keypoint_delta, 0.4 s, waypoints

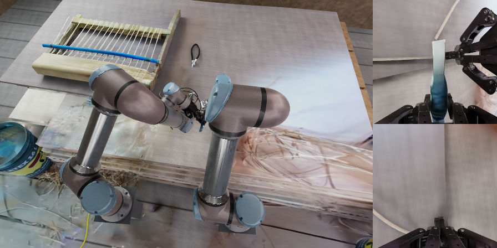R 188 1061 642, 0 100 1, -27 1 -96, 3. L 111 1051 580, 61 77 -20, 71 -64 -29, 31. Camera 1107, 1 88 47, 100 -1 0

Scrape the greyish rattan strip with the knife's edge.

R497506501498499494501499503 L502513502478519510522480491
